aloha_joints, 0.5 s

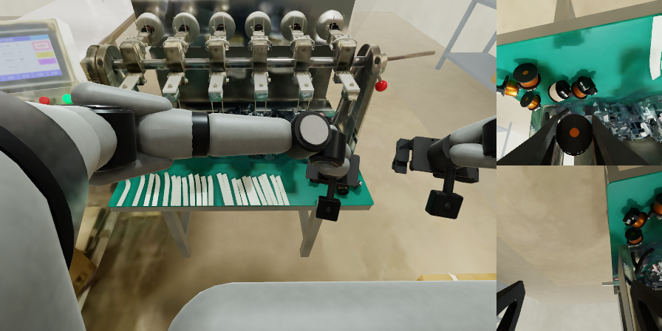R joints -100 73 -113 -110 -57 -15 -32, 425 -302 148, 49 -13 -86, 24 97 -1, 89. L joints -61 18 -78 -105 -66 -15 -69, 457 -120 92, 49 -11 -87, 24 97 1, 29. Torso joints 515. Base. Camera 62 61 534, 70 1 -71, 0 -100 -1
[-1.058, 0.310, -1.364, -1.830, -1.159, -0.264, -1.213, 0.32, -1.745, 1.276, -1.964, -1.924, -0.990, -0.257, -0.560, 0.99, 0.515, 0.000, 0.000, 0.000]

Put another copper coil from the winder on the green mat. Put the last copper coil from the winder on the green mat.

[-1.031, 0.269, -1.379, -1.784, -1.188, -0.254, -1.214, 0.00, -1.786, 1.332, -1.967, -1.912, -1.012, -0.332, -0.517, 1.00, 0.515, 0.000, 0.000, -0.001]
